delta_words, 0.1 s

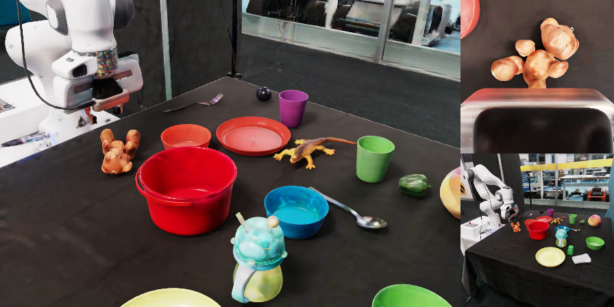R -275 421 889, 0 100 0, -67 0 -74, 53. Camera 530, 0 51 86, 100 -1 0

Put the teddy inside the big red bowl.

R down 2 near 1 tipaway 0 close 1
